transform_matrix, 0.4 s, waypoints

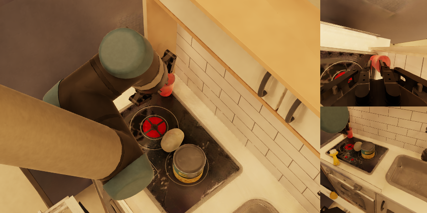R 462 135 57, 38 20 -90, 89 16 42, 18. Camera 156 -264 814, 31 40 -86, 79 -61 0
matrix: -0.227 0.895 0.384 0.462 0.967 0.159 0.201 0.135 0.119 0.417 -0.901 0.057; gripper: 0.018

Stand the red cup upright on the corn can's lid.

matrix: -0.233 0.893 0.386 0.451 0.965 0.163 0.206 0.134 0.121 0.420 -0.899 0.053; gripper: 0.000
